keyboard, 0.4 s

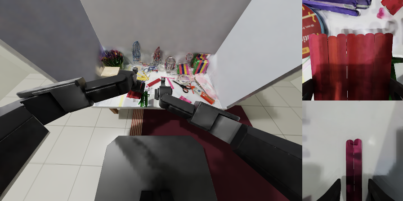R 76 513 337, 2 91 42, 100 0 -4, 33. L -103 453 349, 5 96 28, 98 0 -18, 92. Base. Camera 528, 0 86 51, 100 0 0

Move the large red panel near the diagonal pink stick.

R> d2 r25 w11 k1 q3 z8 L> x5
